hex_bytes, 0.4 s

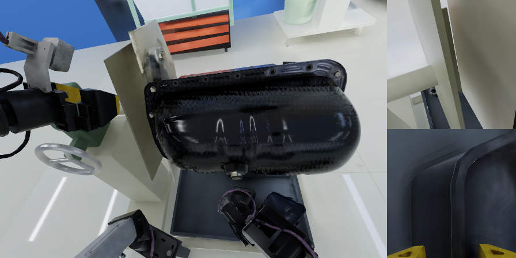R 31 953 240, 0 78 62, 60 -50 63, 29. L -235 189 265, 34 54 77, 91 1 -41, 94. Camera 1031, -16 76 63, 98 20 0

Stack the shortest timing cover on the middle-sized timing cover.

7FB8187FA7EA7E9802FFF800800800800800800000
